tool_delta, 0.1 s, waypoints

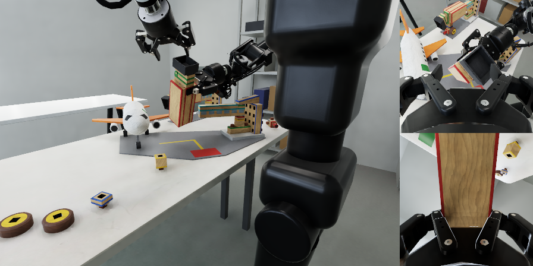R -58 69 730, -77 24 -59, 63 43 -65, 64. L -76 -24 676, 16 56 81, 99 -13 -10, 82. Camera 296, 0 29 96, 100 0 0

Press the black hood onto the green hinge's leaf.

R499499500500500500461 L497494499501500473502
